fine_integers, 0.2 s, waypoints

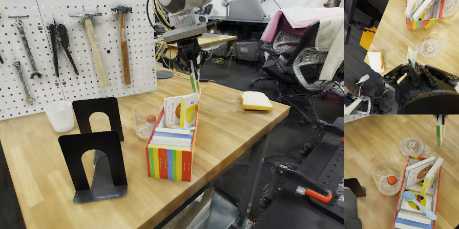R 613 -35 132, -24 -8 -97, 79 57 -24, 13. Camera 120 523 382, 65 -58 -49, -67 -74 -1
61330,-3459,13187,-13531,-26272,2742,1271

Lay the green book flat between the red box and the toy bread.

59211,-3556,12687,-17576,-22141,3352,0
